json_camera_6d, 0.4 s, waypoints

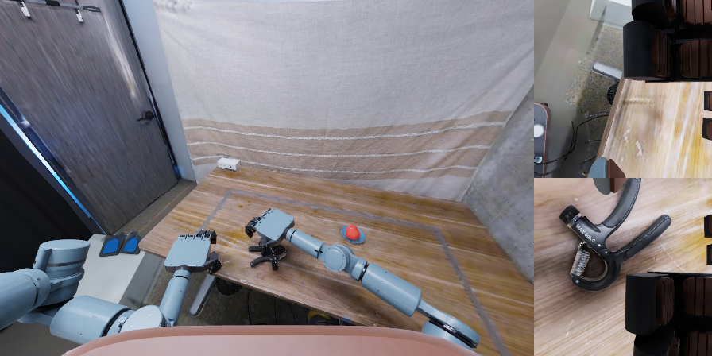R -16 244 679, 6 84 54, 41 47 -78, 86, tips -75 -61 117, -97 -158 118, -75 -174 114, -14 -82 61, 5 -92 53. L -199 279 627, 2 82 57, -41 -52 75, 90, tips -76 64 114, -95 166 113, -71 179 111, -12 83 61, 8 92 53. Base. Camera 686, 0 -81 -58
{"right": {"position": [-0.016, 0.244, 0.679], "rotation": [0.911, -0.266, 0.316, 0.409, 0.475, -0.779], "gripper": 0.086, "thumb": [-0.075, -0.061, 0.117], "index": [-0.097, -0.158, 0.118], "middle": [-0.075, -0.174, 0.114], "ring": [-0.014, -0.082, 0.061], "little": [0.005, -0.092, 0.053]}, "left": {"position": [-0.199, 0.279, 0.627], "rotation": [-0.912, 0.246, -0.327, -0.409, -0.519, 0.750], "gripper": 0.090, "thumb": [-0.076, 0.064, 0.114], "index": [-0.095, 0.166, 0.113], "middle": [-0.071, 0.179, 0.111], "ring": [-0.012, 0.083, 0.061], "little": [0.008, 0.092, 0.053]}, "base": [0.000, 0.000, 0.000]}

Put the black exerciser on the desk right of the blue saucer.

{"right": {"position": [-0.020, 0.251, 0.691], "rotation": [0.979, -0.123, 0.165, 0.206, 0.577, -0.790], "gripper": 0.088, "thumb": [-0.075, -0.061, 0.117], "index": [-0.097, -0.158, 0.118], "middle": [-0.075, -0.173, 0.114], "ring": [-0.014, -0.082, 0.062], "little": [0.005, -0.092, 0.053]}, "left": {"position": [-0.199, 0.279, 0.627], "rotation": [-0.913, 0.245, -0.326, -0.407, -0.522, 0.749], "gripper": 0.092, "thumb": [-0.076, 0.065, 0.114], "index": [-0.094, 0.165, 0.114], "middle": [-0.070, 0.177, 0.111], "ring": [-0.012, 0.082, 0.061], "little": [0.008, 0.091, 0.053]}, "base": [0.000, 0.000, 0.000]}
